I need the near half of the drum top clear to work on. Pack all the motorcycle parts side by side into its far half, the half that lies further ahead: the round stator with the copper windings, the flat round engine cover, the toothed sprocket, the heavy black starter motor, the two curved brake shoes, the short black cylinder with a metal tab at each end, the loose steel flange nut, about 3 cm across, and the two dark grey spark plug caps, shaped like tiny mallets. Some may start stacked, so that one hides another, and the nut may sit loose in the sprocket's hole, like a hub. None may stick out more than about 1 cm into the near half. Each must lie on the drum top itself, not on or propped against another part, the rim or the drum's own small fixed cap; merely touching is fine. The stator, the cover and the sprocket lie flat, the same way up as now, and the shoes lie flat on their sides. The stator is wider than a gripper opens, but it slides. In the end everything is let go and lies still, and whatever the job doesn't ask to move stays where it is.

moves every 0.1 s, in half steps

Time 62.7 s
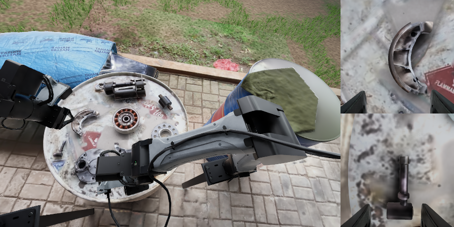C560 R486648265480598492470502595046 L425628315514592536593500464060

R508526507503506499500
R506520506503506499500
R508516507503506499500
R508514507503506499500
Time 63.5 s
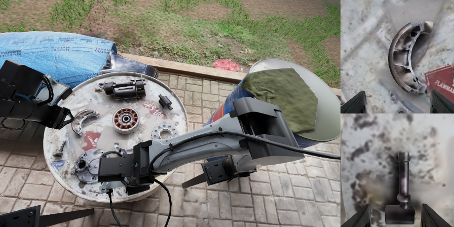C560 R487650266481598493472501596046 L425628315514592536593500464060

R501504503
hold
hold
hold
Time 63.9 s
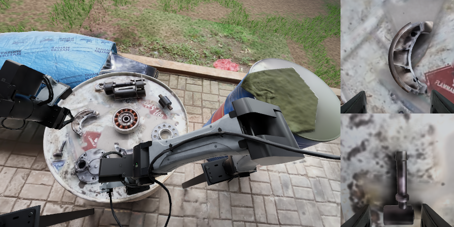C560 R487650266481598494474501596046 L425628315514592536593500464060

hold
R500500500500498500460
R500500500500498500460
R500500500500498500477
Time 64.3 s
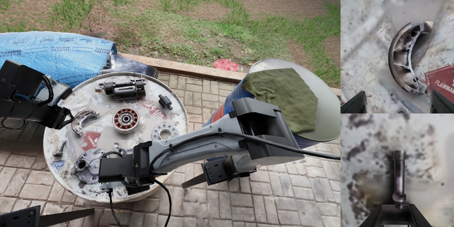C560 R487650266481598494474500596024 L425628315514592536593500464060

R500500500500498500478
R500500500500500500478
R500500500500500500478
R500486500
R498472499
R500442500
R496412499
R492404499
R495390509498498506490
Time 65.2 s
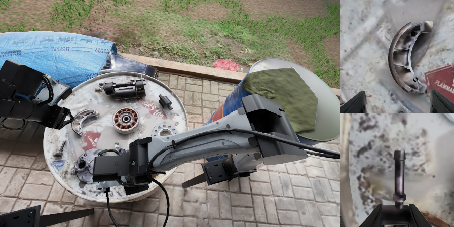C560 R486643266483598495474501596024 L425628315514592536593500464060

R502388518
R506394524
R513408547499496502490
R521422567499494502490
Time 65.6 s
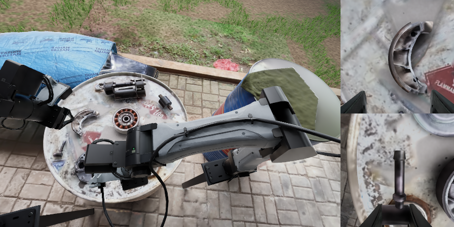C560 R486631270482598495473500596024 L425628315514592536593500464060

R523440561499494502490
R521452565499490504490
R519460566496486505490
R517464576495484507490
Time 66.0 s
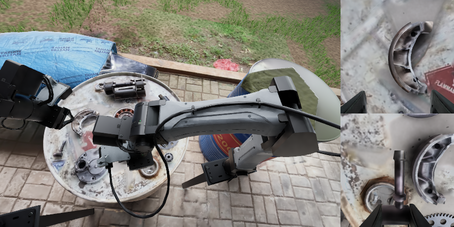C560 R489628282484599495471500596024 L425628315514592536593500464060

R513466558495488507490
R515468554497486509490
R516470557497484509490
R519470571495484509490
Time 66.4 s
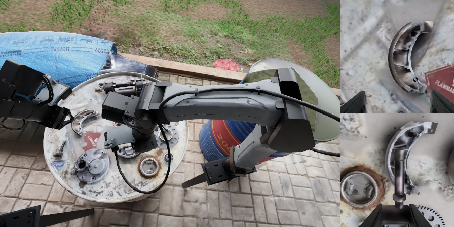C560 R491628293483598494468500595024 L425628315514592536593500464060

R518472557497488508490
R517474555498486506490
R514472556497482508490
R515472571495482507490
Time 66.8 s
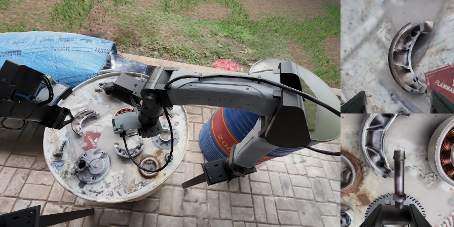C560 R494627304483598494465500594024 L425628315514592536593500464060

R511476559495488507490
R512482557496486505490
R514488556495484502490
R515486571495484502490
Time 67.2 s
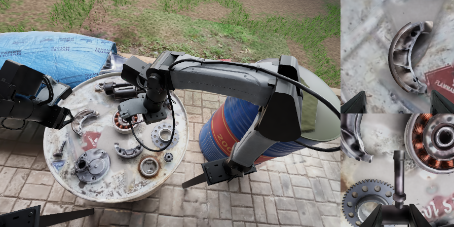C560 R496626315483598493461499592024 L425628315514592536593500464060

R512486557495488502490
R513486553494486504490
R515486554494484504490
R518484570494484504490
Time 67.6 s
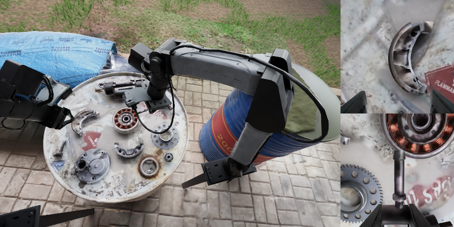C560 R498626326483598492458499591024 L425628315514592536593500464060

R517486555495490502490
R517486553495488502490
R517488553493486502490
R518486568494484504490
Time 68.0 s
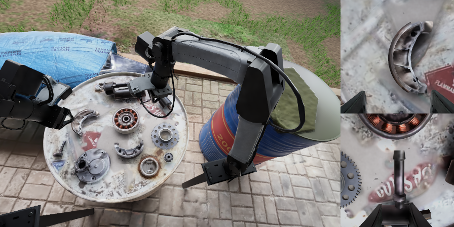C560 R500626338483598492454499589024 L425628315514592536593500464060

R526488581495486502490
R529488578493486502490
R524488575493484502490
R524490570491484501490
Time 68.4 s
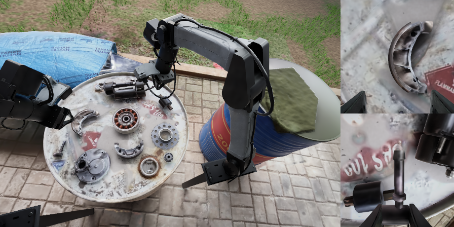C560 R503626354483598493451498587024 L425628315514592536593500464060

R526494569491484501490
R526494564489484500490
R527514554489486500490 L500512511497508501500
R526532545489486500490 L501524522496514501500
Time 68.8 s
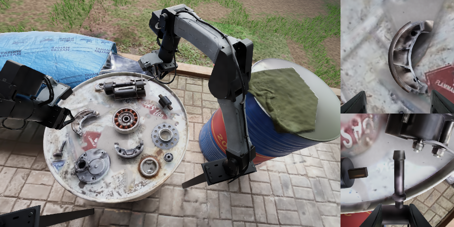C560 R506628368483598492446497584024 L425630314513593534593500463060

R521558518487490500490 L506542532497516501500
R513570505489492502490 L513544541501516498500
R503562497492494504490 L517532547508512496500
R498556499495496507490 L520530545510508495500
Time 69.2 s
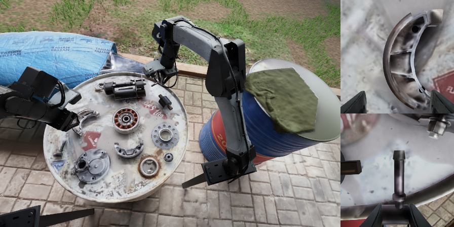C560 R508639369486598488443502582024 L426639317513595529590501457060

R494546504497498508490 L521526542511504493500
R497542503497500508490 L521526537511504493500
R497536501497500508490 L519526530508502494500
R498530499495500507490 L517524523506502496500
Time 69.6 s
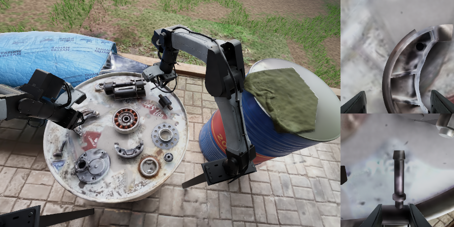C560 R508646370485598489443501582024 L427645321514594531590501457060

R500518500496500505490 L513514517506502496500
R499512497496500505490 L512510513504502495500
R501514492494500504490 L509510512504502495500
R502516488492500504490 L509516510
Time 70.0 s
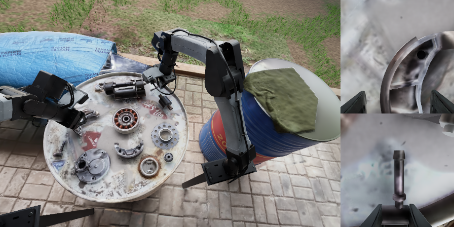C560 R508648370485598490443500582024 L428647322514594532590501456060

R502514488492500504490 L510520508
R502512488494500504490 L508520507
R500510487492500504490 L510512508
R500504489492500504490 L510506508
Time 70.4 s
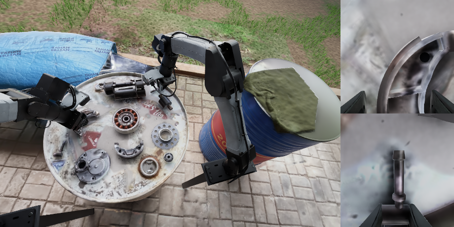C560 R508650370485598489443500582024 L428650323514594531590501456060

R501498492494500504490 L508502507
R503498492494500504490 L507500505
R503498492494500504490 L507500505
R503498492494500504490 L508502503
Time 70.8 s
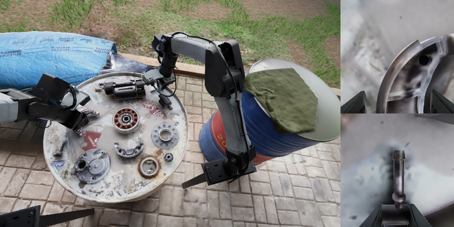C560 R507650370484598489443500582024 L429649323515594532590501456060

R501498492495500502490 L506500502
R503498492 L504502501
R504498495
R504498495
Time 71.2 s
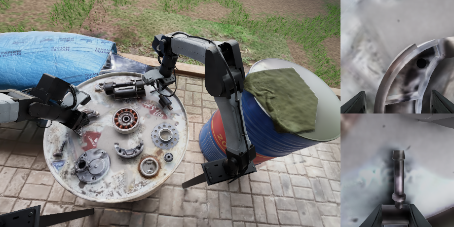C560 R507651369483598488443500582024 L429650323516593532590500456060

R504498495
R504498495
R504498495
R504498495
R503498497
R503498497
R503498497
R503498497
R503498497
R503498497
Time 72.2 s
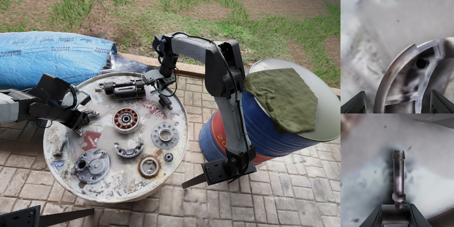C560 R507650369482598487443501582024 L429650323516593532590500456060

hold
hold
R499498504
R498498506
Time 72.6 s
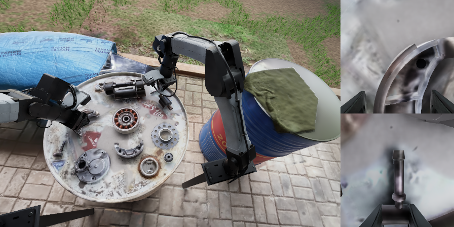C560 R508650368483598486443502582024 L429650323516593532590500456060

R498498506
R498498506
R498498506502500501516 L500500500499500502460
R498498506502500501516 L500500500499500502460
R498498506502500501514 L500500500499500502460
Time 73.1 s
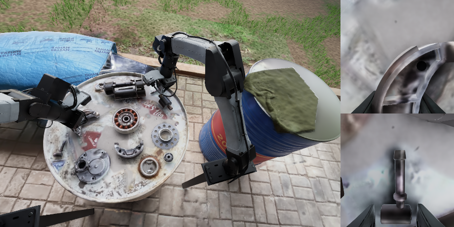C560 R508650368483598485443503582038 L430650323517593532590499455037

R497498508 L496500501499498502464
R495498507 L496500501499498502464
R495498507 L497500501499498502464
R499486508
R501474509
R507444511
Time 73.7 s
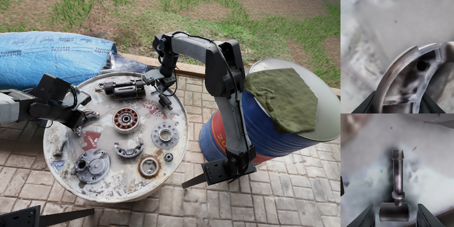C560 R508649368483598486443502582038 L430650323517593532590499455037

R514422514
R518420510
R521414501500502500500 L499486502
R522408491498506499500 L501474504
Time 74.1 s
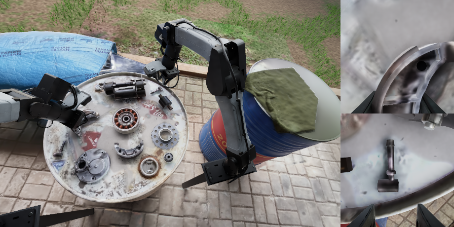C560 R509639371482598487444501583038 L429650323516594531590500456037

R519416490 L502472505
R504426476499514502500 L506444508
R496442458499522502500 L509416512506500496490
R489458454497524501500 L510406514508500494490
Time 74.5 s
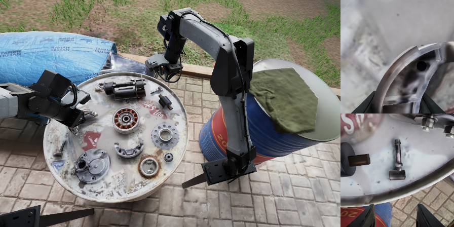C560 R511630368482598487449502586038 L429646322513595527590500456037

R481472451499530504500 L507388515511502493490
R469482451500534506500 L504378512511502493490
R471490451499536508500 L500380511511502493490
R462486451502542511506 L497386520511510493490
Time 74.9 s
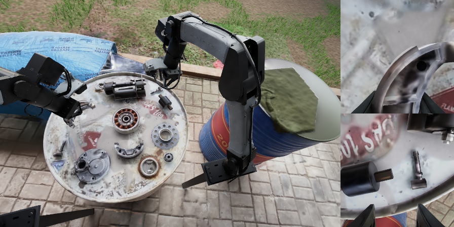C560 R510629359482598487461505592040 L429633324514595529590501456037

R456484446504550514506 L492396527508520494490
R453484436505554517506 L490422545506532494490
R448482437505558517500 L493448557505544493490
R447484439506560519500 L498480561502552494490
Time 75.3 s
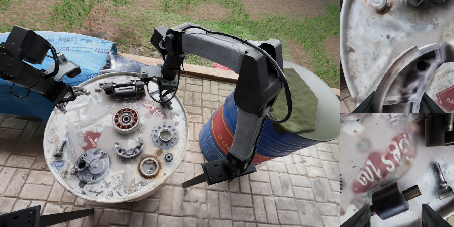C560 R506628346478597492483504598046 L427622333518594530584502445037

R447484445507562517500 L501496558499558496490
R452488445507562517505 L505490559502560494490
R453486447507564515505 L505478563505562491490
R455488448509564516505 L504476565506562489490
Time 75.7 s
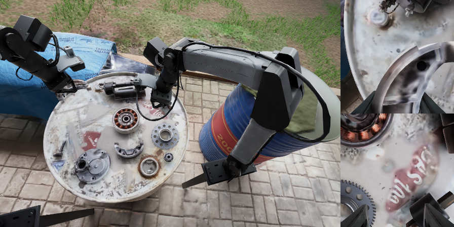C560 R502628334474597499509503600052 L425624344523595522568501426037

R455486448509564516500 L504478561504562489490
R457488449509566516500 L504488554501560490490
R457486449509566516500 L507498547499558491490
R459488447511566517505 L507524528499548491490
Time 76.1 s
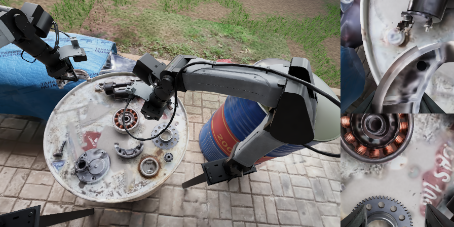C560 R497628321473596508533501594054 L424625357529594518547502412037

R459486447511568517505 L509546510497538490490
R464486453511564517505 L510564491495524490490
R467486461511562517500 L512568496500516489490
R474488472509554516500 L513564505502510488490
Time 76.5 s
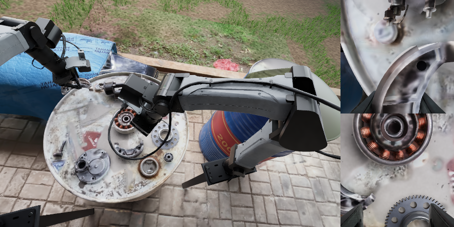C560 R492628310475595518555499583060 L423638355529595507537496407037

R480492480510548514500 L513544517510506489490
R481494487510540514500 L514528526513504488490
R482496491509532512500 L513526522511504487490
R483498494509526512500 L513520517511504487490
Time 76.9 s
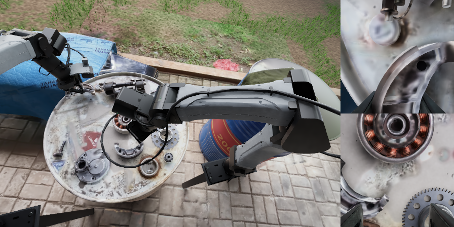C560 R491627306475594524568499574060 L423645356530595509535498407037

R484500497507522509500 L512518513508502488490
R485502499507518509500 L511512510507502487490
R487506502506514506500 L512504508507502487490
R486508504506512506500 L513504507507502487490
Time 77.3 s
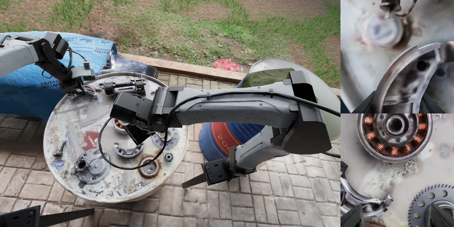C560 R490627305476593527572499569060 L424649357530595510535499406037

R486510504507510505500 L513506500504502489490
R487514502507508505500 L513504498506502489490
R487514502507508505500 L514502496505502491490
R488512504507506505500 L509502499505502493490
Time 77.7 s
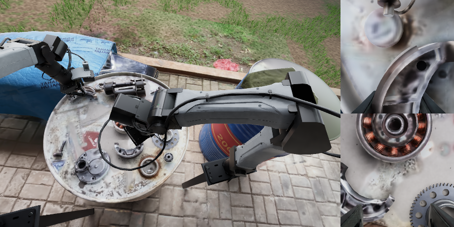C560 R490628305476593528574499567060 L423650357532594511536499407037

R487510506505506504500 L508500501504502495490
R487510506505504504500 L507500498502502494490
R490510505505504504500 L507500498502502494490
R489508507505504504500 L507500498502502494490
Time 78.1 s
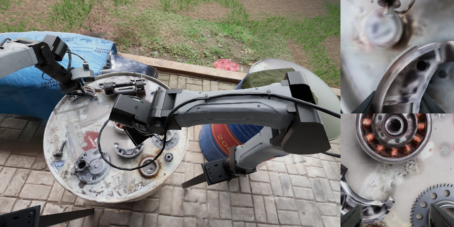C560 R490628305476593528575499566060 L423650357533594511536499407037

R490508505505502504500 L507500498502502494490
R492504504 L507500498
R496502501 L507500498
L507500498
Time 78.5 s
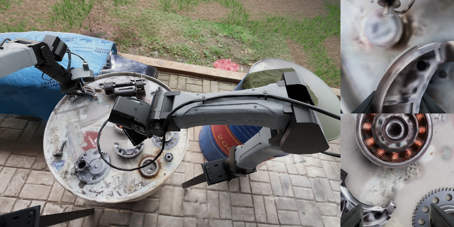C560 R489629305475592530575499566060 L423650357533594511536499407037

L507500498
L507500498
L507500498
L507500498501502496514
L507500498501502496514
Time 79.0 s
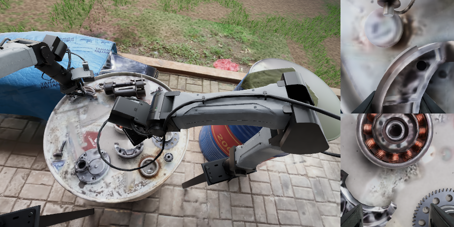C560 R489629306474592531575499566060 L423650356533594511536499407043

L507500498501502496513
L508494501
L506496500
L507496498
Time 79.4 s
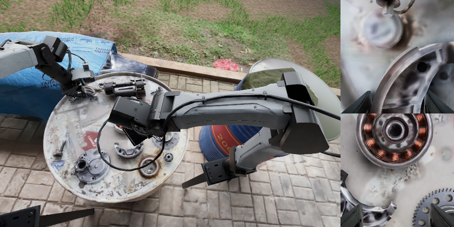C560 R489629306474592531575499566060 L424650357533594512535499407049

R502508507 L501484496
R501518515 L496472494
R495536521500502500500 L484444490
R485548524 L472416488
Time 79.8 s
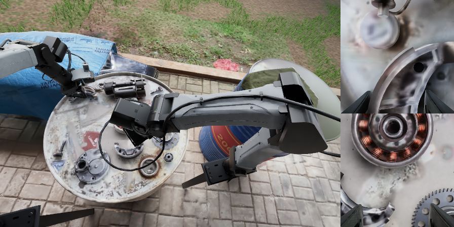C560 R489632306476592531576498565060 L424650355534594510534498406049

R483546524 L474406489
R479546524 L467386490505496498500
R474544525502500507500 L464376487507494498500
R475540523502500507500 L467386484505494498500
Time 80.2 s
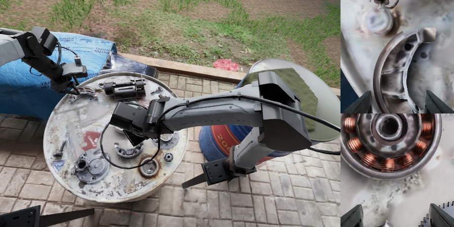C560 R488641309477592531577498564060 L420639353534593510535497406049

R477540522 L474400465505486498500
R477536522 L481416446505476498500
R477528522 L493440423503466499500
R480524520 L503450427507456498500
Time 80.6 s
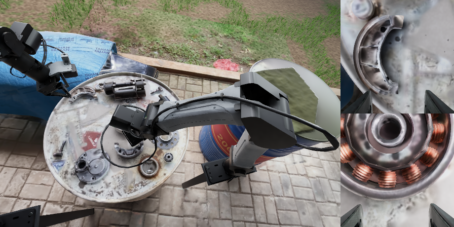C560 R485647311476592532577498564060 L418631341534593511544495410049

R485514518 L504462459511460500500
R479504522 L502470465512458502495
R475494529 L500474464514454503495
R474492527 L494478468511460504500
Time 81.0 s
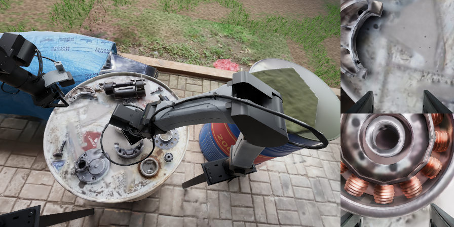C560 R484649313477592532577497564060 L419630329532594516558494419046

R463482532 L493470466512456502500
R459476537 L492468468516452503500
R461476537 L490478469511458504500
R454474552503500510500 L493474461511456504495
